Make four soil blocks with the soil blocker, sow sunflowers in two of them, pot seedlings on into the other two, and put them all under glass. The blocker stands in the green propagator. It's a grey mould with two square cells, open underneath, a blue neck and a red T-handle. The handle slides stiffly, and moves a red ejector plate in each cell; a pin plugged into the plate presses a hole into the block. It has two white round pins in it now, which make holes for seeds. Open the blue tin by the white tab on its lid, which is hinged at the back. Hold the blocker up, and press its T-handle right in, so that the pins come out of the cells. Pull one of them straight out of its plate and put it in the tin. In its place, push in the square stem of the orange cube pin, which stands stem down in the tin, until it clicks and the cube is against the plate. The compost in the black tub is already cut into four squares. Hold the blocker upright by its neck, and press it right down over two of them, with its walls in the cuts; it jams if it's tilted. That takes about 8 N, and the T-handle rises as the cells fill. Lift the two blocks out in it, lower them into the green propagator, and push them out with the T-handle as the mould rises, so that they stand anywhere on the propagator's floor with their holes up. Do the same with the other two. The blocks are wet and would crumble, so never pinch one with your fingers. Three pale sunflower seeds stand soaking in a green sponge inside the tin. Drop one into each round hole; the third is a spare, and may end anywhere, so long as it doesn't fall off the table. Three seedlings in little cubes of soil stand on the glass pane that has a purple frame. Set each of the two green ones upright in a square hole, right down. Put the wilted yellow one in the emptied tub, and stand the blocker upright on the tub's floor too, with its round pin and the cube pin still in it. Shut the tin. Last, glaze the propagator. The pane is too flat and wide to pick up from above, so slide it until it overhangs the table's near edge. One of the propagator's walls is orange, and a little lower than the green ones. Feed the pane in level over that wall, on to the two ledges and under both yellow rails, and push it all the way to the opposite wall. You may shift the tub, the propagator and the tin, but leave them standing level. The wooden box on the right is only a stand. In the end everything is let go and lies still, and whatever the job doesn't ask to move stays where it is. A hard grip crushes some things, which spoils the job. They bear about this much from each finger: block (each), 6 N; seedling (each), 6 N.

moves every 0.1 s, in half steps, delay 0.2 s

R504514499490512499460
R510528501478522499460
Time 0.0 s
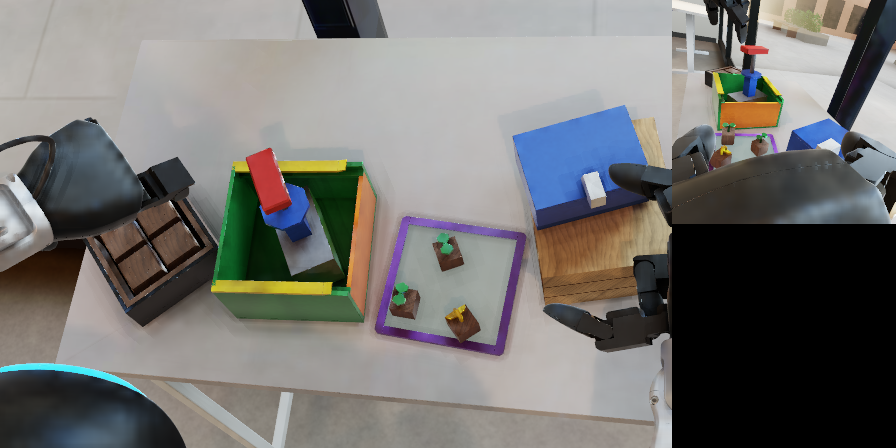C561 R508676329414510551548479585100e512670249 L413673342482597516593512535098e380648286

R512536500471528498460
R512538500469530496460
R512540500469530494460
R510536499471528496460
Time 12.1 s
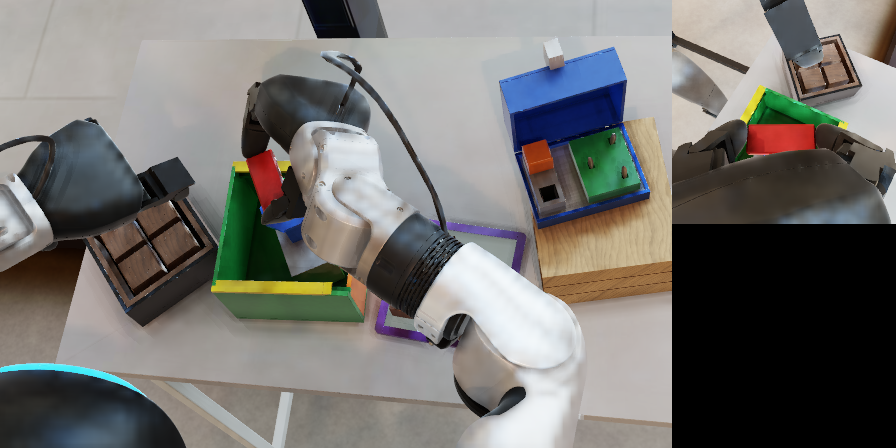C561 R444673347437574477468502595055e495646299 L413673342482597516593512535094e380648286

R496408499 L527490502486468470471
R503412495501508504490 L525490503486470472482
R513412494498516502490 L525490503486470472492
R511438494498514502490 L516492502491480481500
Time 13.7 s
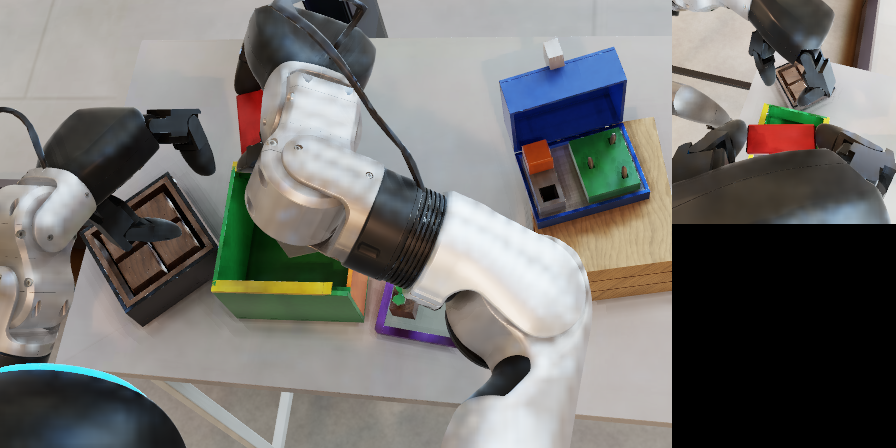C561 R449647345434574490488502599055e496632301 L429670343545589491546487588046e394662288

L527486504489468475500
L527488502489470475500
L531490502489472475500
L529490502489470475500
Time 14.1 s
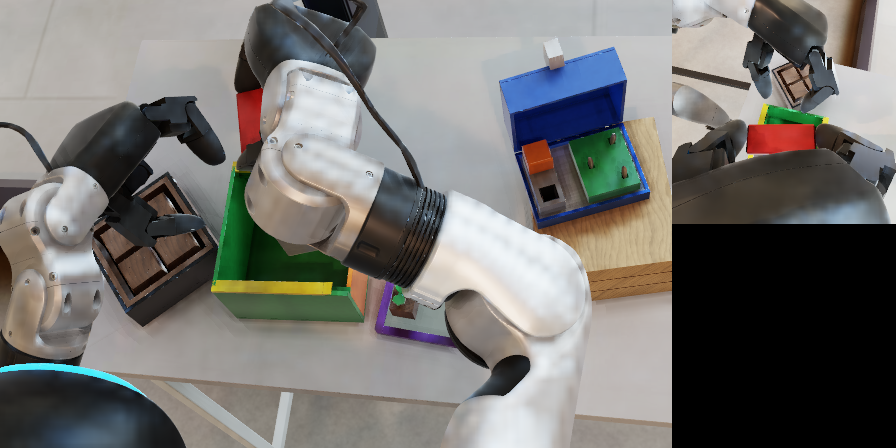C561 R450647345434574490488502599055e496632301 L432668344559580493527488596046e399664289

L527490502491472479500
L524490501492476483500
L522490499494482485500
L522490499496484486500
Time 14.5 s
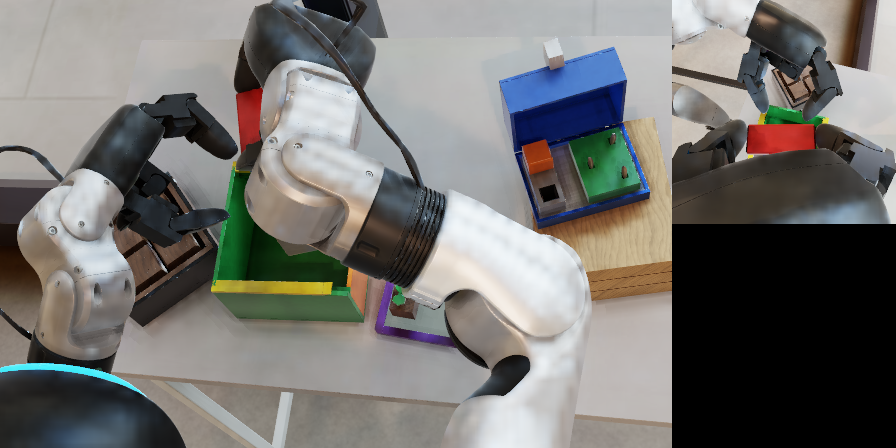C561 R449647345434574490488502599055e496632301 L437667344574568499505495600046e406666290

L524490499496484486500
Re506490499 L526490500496484486500
Re506490499 L520492501497488492500
L514494500
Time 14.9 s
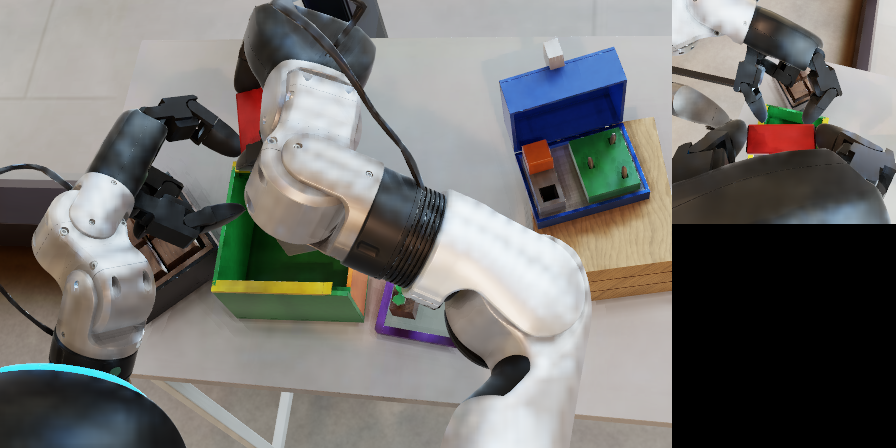C561 R449647345434574491488502599055e496632301 L440666344580559505493501600046e410667290

R502506498 L508496499
R504504499 L510496497505504503500
R502502500 L512496498505504503500
L512494498505504503500
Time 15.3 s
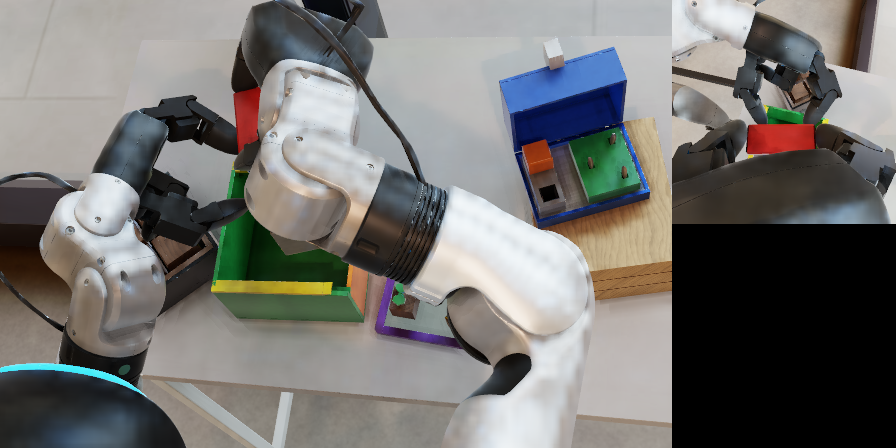C561 R449647345434574490488502599055e496631301 L440666344582557508487504599046e412666291

L508496499
L506496499
L504496499
hold
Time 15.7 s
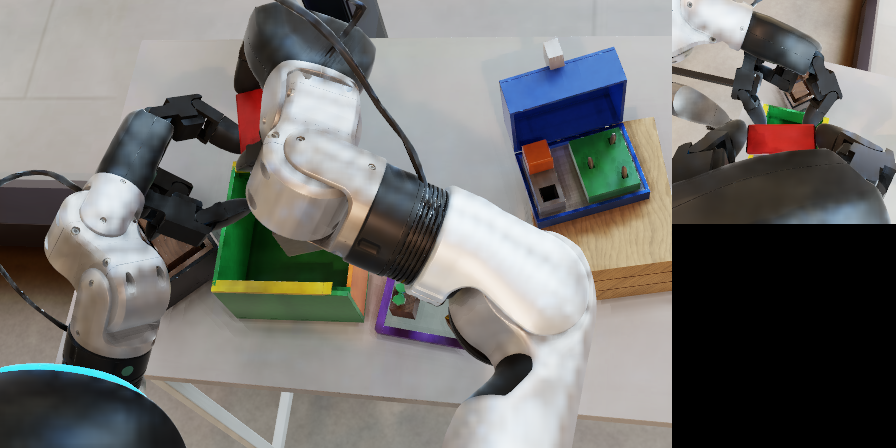C561 R449647345434574490488502599055e496631301 L441666344581558508489503599046e413666291

hold
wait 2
L512504498
L522508499
L526512498502498500500
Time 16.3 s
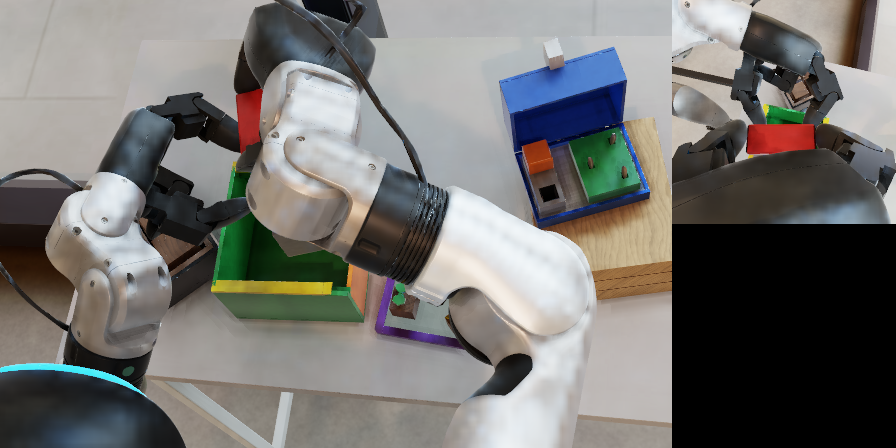C561 R449647345434574490488502599055e496631301 L442665344581558508489502599046e413666291

L514510502
L512508500
L510510503
L514510502
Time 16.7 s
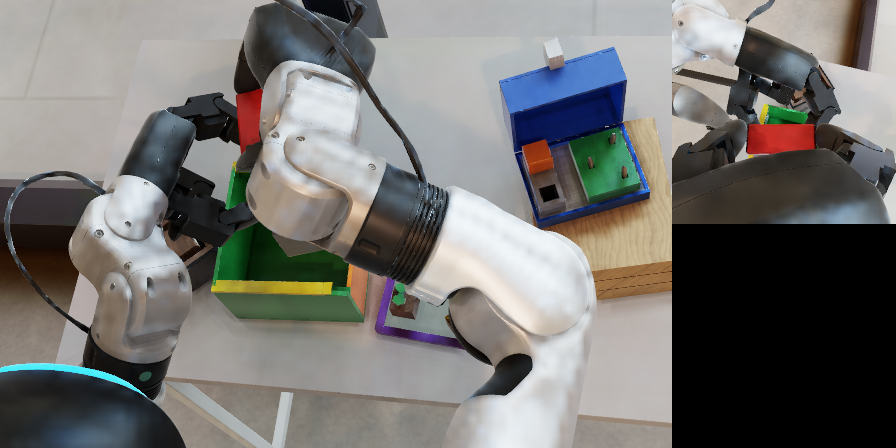C561 R449647345434574490488502599055e496631301 L446666344582557509489500599046e416667290

L514508502
L514506502
L512506502
L508506503
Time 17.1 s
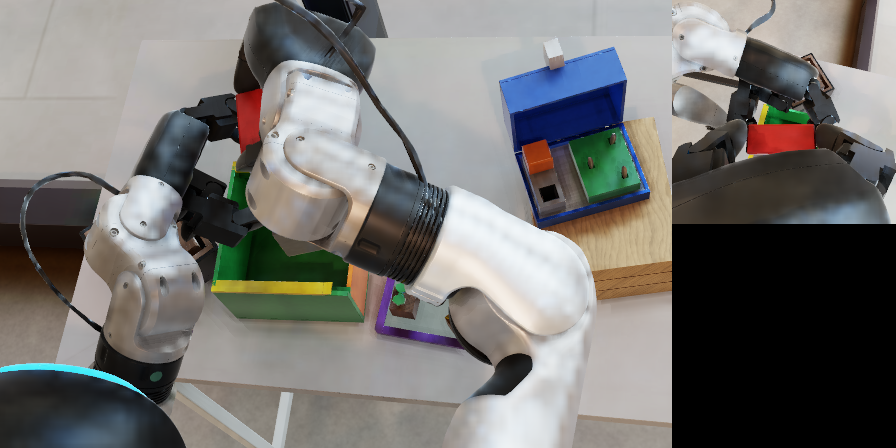C561 R449647345434574490488502599055e496631301 L449667344582557509489501599046e418667290

L504504501
hold
hold
hold
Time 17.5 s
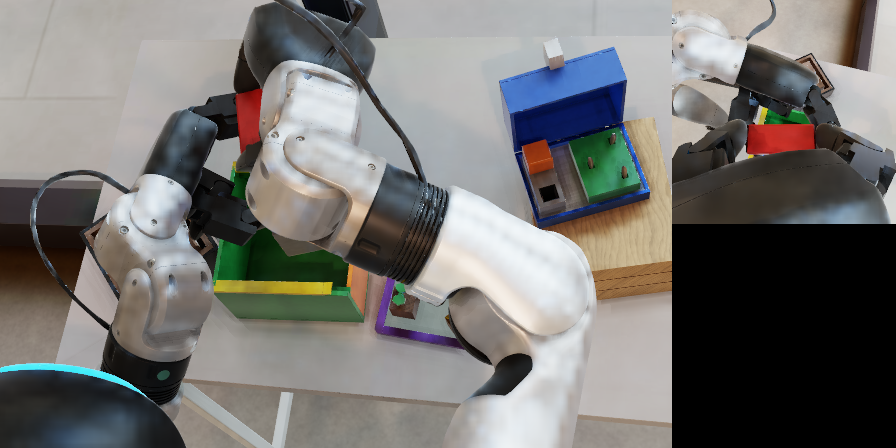C561 R449647345434574490488502599055e496631301 L450667344582557509488501599046e419667290

L500502500500500502460
L500502500500500502460
L500502500500500500469
L500500500500500500485
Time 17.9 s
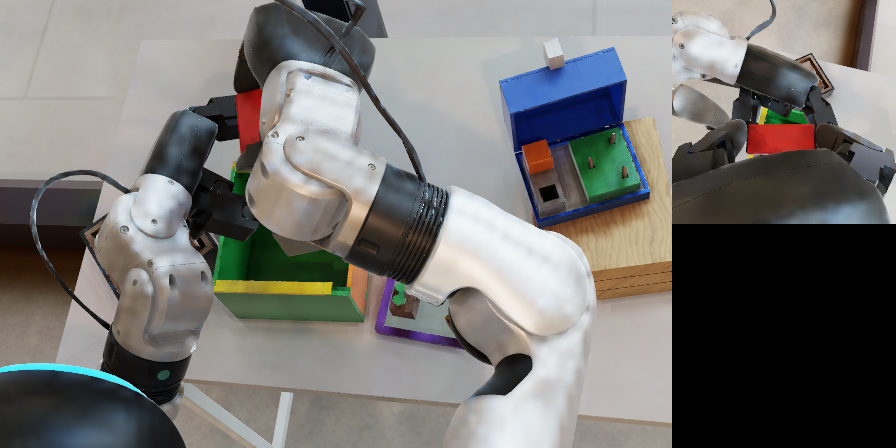C561 R449647345434574490488502599055e496631301 L450668344581557509488501599027e419667290

L500500500500500500485
L500500500500500500485
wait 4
R500514500
R500526502
R500532502
R502532500
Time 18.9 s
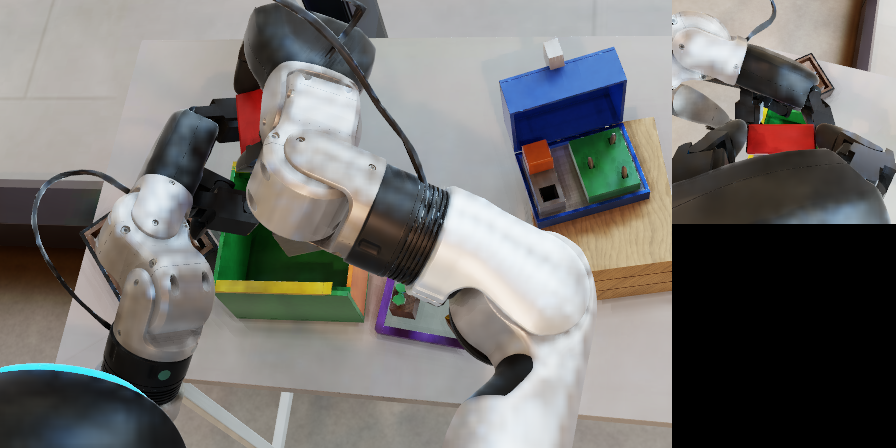C561 R449647345434574490488502599055e496631301 L450668344581558509488501599020e419667290

R502530500
R502522500
R502520502
R502522502
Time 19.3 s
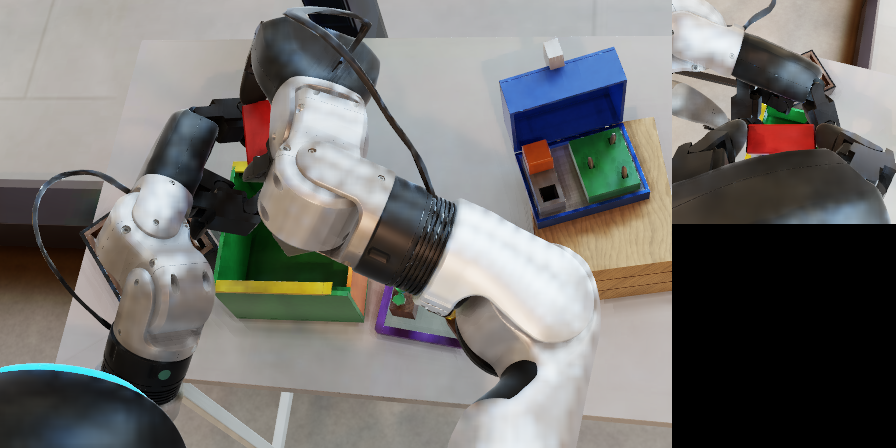C561 R449651345433574491487501599055e497635301 L450668345581558509488501599020e419667290

R502526502
R502528502
R502522500
R502516500
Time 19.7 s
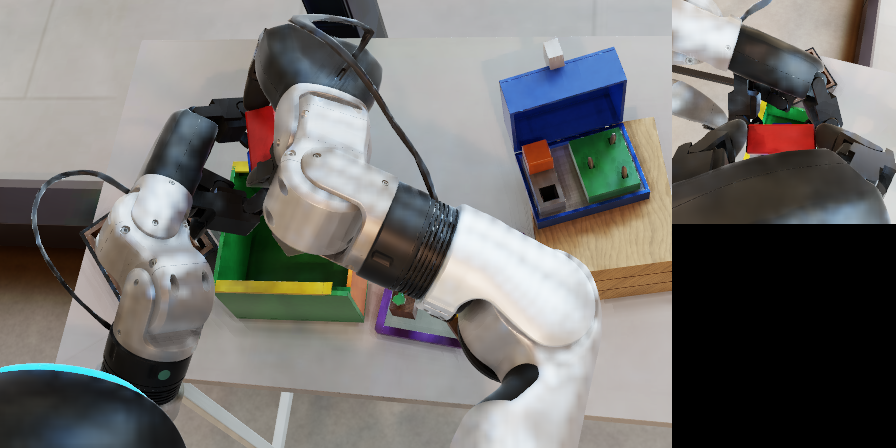C561 R449654345433574490487501599055e497636301 L450668345581558510488501599020e419667290

R502510500
R502510500
R502510500
R502510500
R502508500
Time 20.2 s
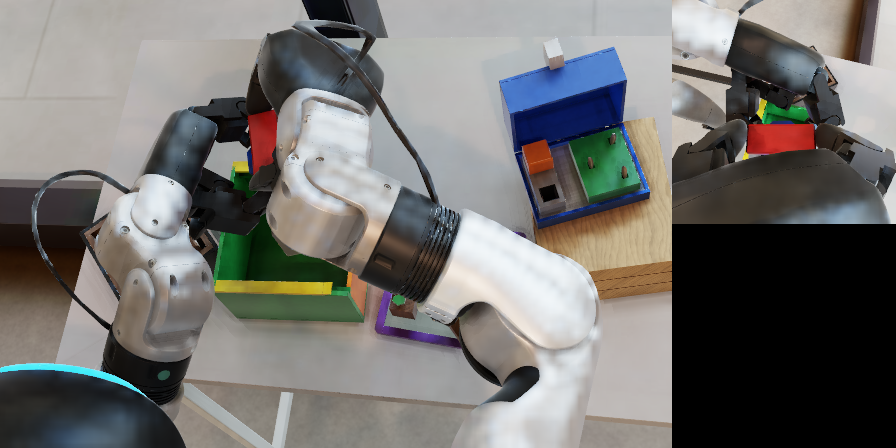C561 R449655345433574490487501599055e497637300 L450668345581558510488501599020e419667290

R502506502
R502506500
R502508500498502500519
R502506500498502500519
R502506500498502500515
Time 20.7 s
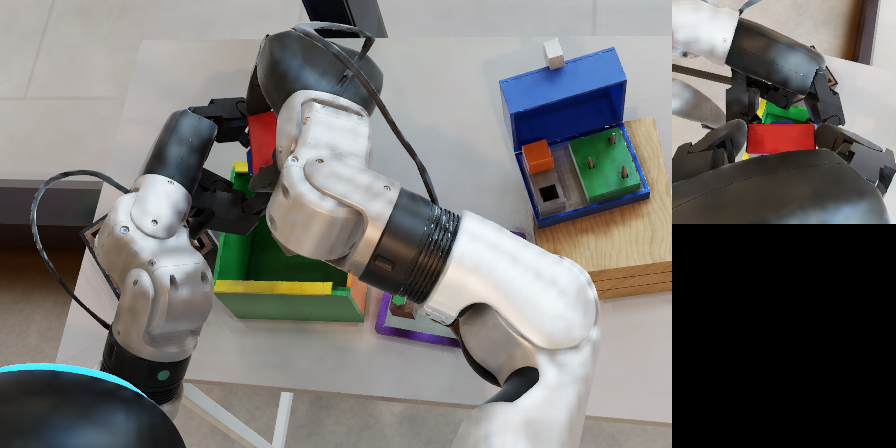C561 R449655345433574491487501599055e497637300 L450668345581558510488501599020e419667290

R500502500498500500510
R500500500498498500508
R500500498498498500506
R498498498500498500505
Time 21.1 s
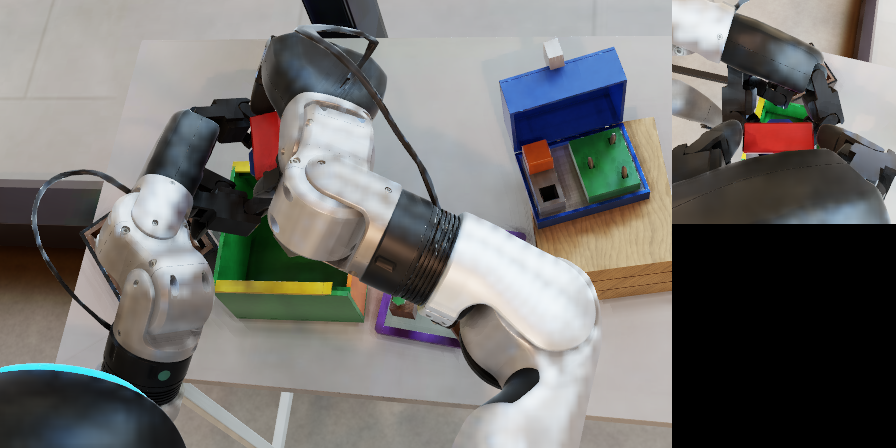C561 R450656345433574491488501599062e497638300 L450668344581557509489501599020e419667290

R500496500500500500505
R500498500500500500505
R524482497502500500505
R550466493504500499505
R567456489506500501505
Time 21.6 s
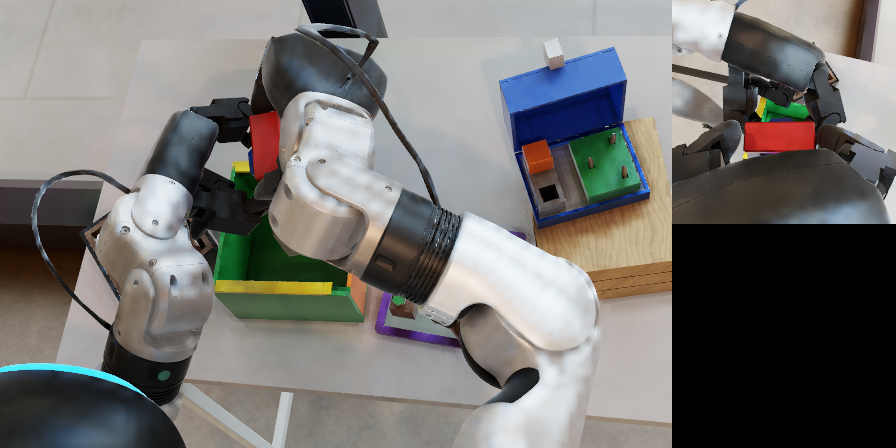C561 R450656345434574491488502599063e498637300 L450668344581558509488501599020e419667290

R534470485502496502505
R522478481516494502505
R525484478530496500505
R529482478544496498505 L498498500498504484490
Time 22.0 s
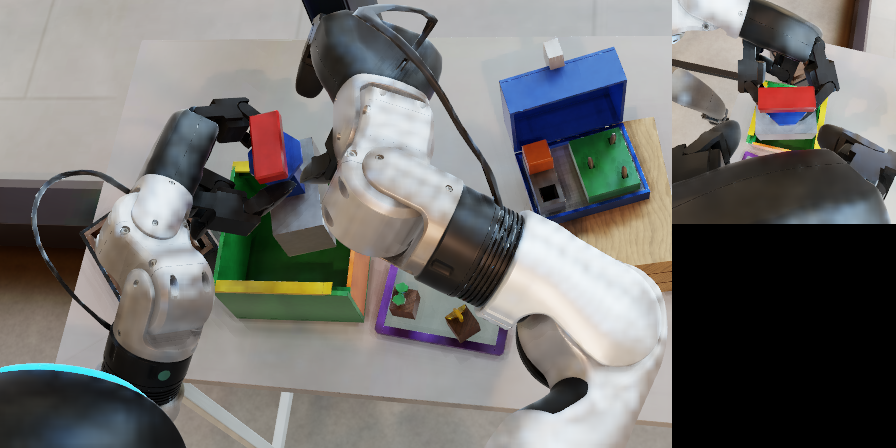C561 R460650344434575494489499599063e506635297 L450668344581557509488501599019e420667290

R524482481548498498505 L494496503496506468490
R507484489532496500500e521518479 L494496503496504472490e500508488
R509484489532498500500 L492496503496506470490
R507490495522500499500e514510484 L496498499498506482490e495504493
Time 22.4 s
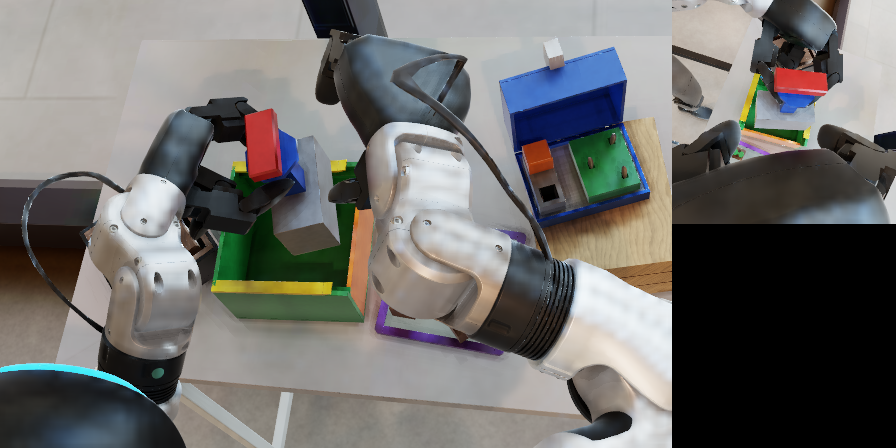C561 R465649341435576509488478597064e513639292 L450667345587549507490503599019e420667289

R505496493512500500500e509508489 L498500498498504488490e491504495
R509492495522500499500 L498500498497504480490
R511496494518502500500e512514484 L500500498498504482490e493504493
R515494490528500498500 L496498499496506472490
